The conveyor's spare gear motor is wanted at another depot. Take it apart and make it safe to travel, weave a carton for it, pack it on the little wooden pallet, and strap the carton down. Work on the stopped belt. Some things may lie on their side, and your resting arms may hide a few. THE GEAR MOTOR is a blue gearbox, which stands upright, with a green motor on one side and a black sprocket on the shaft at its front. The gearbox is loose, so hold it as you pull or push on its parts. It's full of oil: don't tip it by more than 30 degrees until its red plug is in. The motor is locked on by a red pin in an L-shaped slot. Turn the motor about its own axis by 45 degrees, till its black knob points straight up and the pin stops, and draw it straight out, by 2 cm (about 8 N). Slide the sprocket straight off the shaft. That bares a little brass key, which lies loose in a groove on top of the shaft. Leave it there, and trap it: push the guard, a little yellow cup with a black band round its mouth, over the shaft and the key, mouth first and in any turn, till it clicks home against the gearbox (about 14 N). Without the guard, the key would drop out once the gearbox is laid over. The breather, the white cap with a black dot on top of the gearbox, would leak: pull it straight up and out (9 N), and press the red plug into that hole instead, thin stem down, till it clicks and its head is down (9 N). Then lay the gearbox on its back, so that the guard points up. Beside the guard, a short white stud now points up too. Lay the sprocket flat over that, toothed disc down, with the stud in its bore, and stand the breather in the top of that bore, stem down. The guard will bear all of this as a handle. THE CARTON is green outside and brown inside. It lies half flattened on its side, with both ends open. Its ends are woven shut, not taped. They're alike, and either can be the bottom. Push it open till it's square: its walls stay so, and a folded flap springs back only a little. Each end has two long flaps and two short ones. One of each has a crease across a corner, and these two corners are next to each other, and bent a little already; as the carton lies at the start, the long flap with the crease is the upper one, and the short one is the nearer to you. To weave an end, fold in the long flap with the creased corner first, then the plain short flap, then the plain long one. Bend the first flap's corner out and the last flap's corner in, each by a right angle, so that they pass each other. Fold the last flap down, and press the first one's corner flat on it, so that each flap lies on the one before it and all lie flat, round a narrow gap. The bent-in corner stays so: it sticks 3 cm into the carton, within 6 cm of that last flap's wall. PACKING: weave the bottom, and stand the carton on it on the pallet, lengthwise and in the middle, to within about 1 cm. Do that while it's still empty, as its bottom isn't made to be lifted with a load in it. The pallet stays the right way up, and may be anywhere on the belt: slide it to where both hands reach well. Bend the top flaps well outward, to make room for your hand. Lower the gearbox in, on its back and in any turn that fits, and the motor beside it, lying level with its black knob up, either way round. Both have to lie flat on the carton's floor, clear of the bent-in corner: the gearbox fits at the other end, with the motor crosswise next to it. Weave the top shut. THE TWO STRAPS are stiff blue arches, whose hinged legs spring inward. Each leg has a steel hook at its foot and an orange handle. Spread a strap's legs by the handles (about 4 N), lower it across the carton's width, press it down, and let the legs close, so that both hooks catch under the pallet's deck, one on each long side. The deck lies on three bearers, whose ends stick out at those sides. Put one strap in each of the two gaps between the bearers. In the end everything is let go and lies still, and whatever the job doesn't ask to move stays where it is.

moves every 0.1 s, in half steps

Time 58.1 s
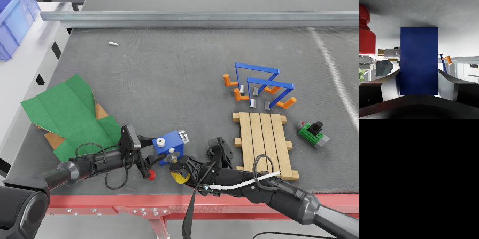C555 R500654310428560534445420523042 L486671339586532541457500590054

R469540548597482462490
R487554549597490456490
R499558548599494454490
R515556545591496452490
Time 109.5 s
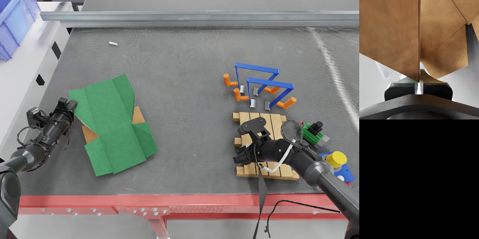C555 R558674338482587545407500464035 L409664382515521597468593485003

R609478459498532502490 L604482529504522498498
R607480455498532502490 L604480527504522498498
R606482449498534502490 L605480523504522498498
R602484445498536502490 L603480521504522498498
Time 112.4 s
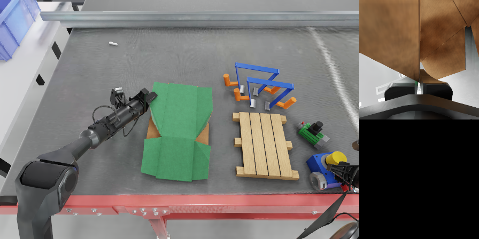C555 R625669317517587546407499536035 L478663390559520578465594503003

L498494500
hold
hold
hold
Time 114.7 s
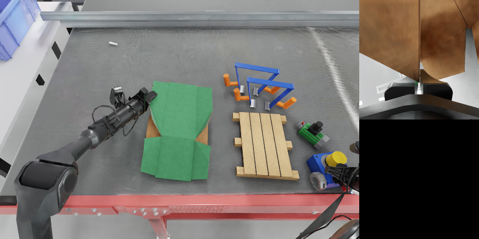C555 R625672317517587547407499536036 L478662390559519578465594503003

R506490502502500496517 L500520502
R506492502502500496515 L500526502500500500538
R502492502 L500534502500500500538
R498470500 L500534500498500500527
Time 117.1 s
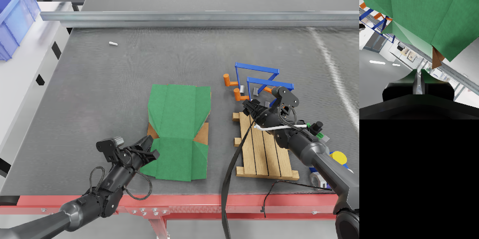C555 R561660369490564576423446535052 L480656337540524588420556521003

R411468568536488528500 L552572443499512542494
R451452541527486518500 L530550474500508528500
R439448550528478528500 L538564464498510532500
R416458565531466544500 L558590444495516546500
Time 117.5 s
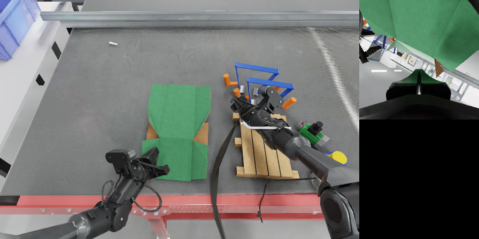C555 R553663376483556581429436530052 L484659331538528588414547522000

R391470575534456558500 L571614426494518562500
R390472565528452564500 L567618426494516564500
R402462554522454562500 L563610430496516562500
R427454539517462551500 L558592436499514552500
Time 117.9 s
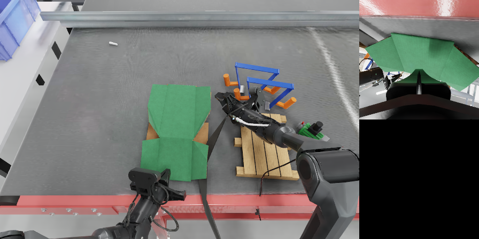C555 R539670387453540579450414514052 L492672319533541585406523526000

R442450526515468541500 L556580440503514546500
R463440512516480525500 L545564451504512536500
R478434505517488513500 L537550462504512530500
R486430501518492507500 L528540478503512520500
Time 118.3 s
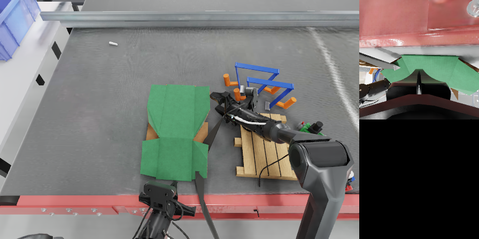C555 R533674391440532573463408511052 L498679311528545585404508528000

R486424501518492505500 L521534487503512516500
R486424501518494505500 L518532493501512514500
R488424501518494505500 L518532493501512514500
R488432501518496503500 L518532493501512514500
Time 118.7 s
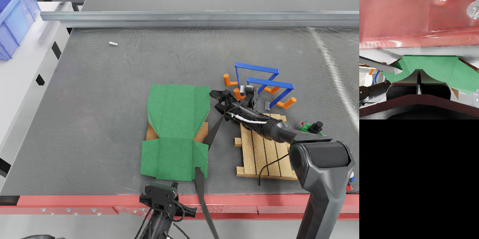C555 R532669391438529573465407507052 L498679311527546585404506527000

R492448501514496503500 L518532493501512512500
R494470500508498501500 L516526493501512510500
R496490500 L514514495502508506500
L508506497
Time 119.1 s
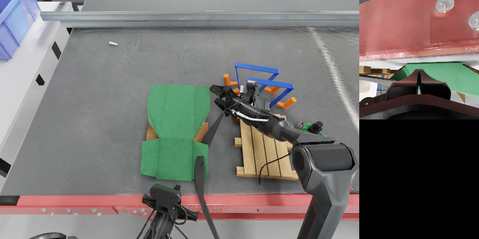C555 R532664391437524574466406502052 L500683310528547584405501532000

L504502498
hold
hold
hold
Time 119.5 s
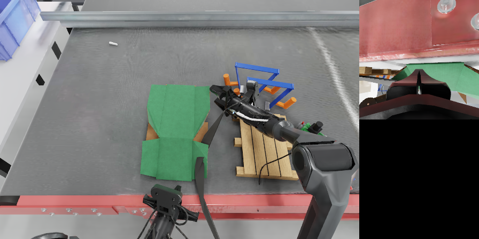C555 R532664391437524574465406501052 L500683310529547584405500532000

R488508497 L501502512
R472514496498500502500 L501506522
R458520497 L500510532
R454526499 L498512536
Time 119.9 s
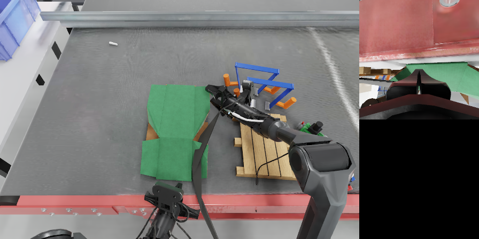C555 R526663391436523573466406499052 L501684313529546584406500533000

R464532502 L498510524
R476532502 L499506512
R488524505496502500468 L498504506
R494518506496502500468 L498502504
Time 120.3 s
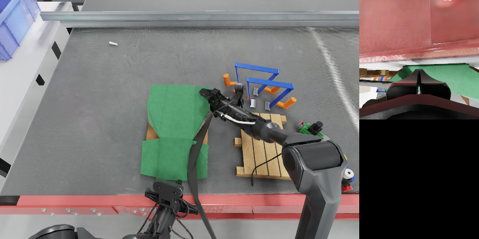C555 R522666390436523573466406500039 L501684315529546584405500533000

R498516504498502500473 L498502504
R500514504498502500488 L498502502
R500514502498502500495
R500512502
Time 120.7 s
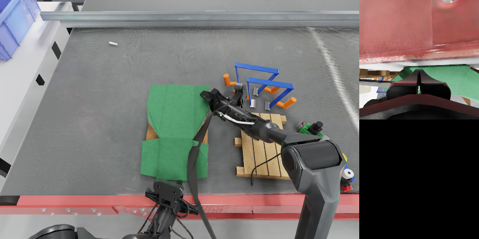C555 R522667391437523574466406501011 L502685315529547584406500533000

R500512502
R500510500
R500506500498500500489
R498504500498500500489
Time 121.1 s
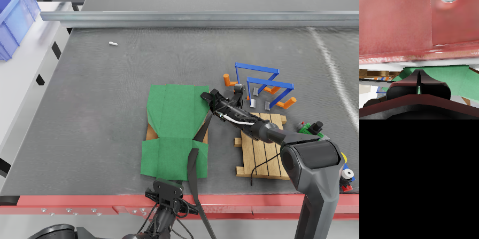C555 R522668391437524574466406502002 L501685315529547583406500533000

hold
hold
hold
hold
hold
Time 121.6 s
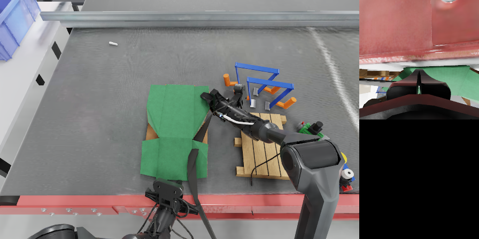C555 R522668391437524574466406502003 L501685315529547583406500533000

R499486484
R496472468
R497460454
R495450448500498500498
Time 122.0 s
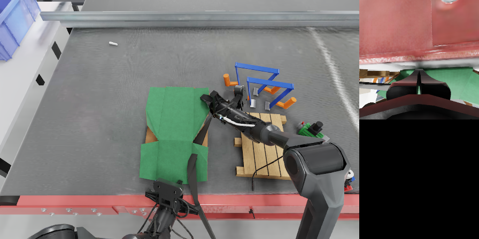C555 R522665387438526574465407503003 L502685315529547583406500533000

R496448446
R494454439
R492464435
R490472431
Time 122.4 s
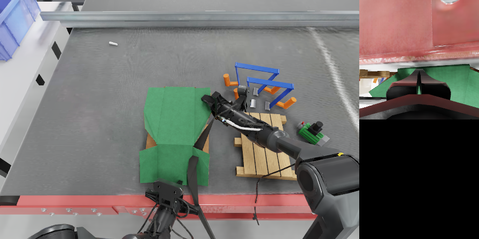C555 R522658380438525574464407501003 L502685315529547583406500533000

R491480429
R489484427
R489492429
R488498431
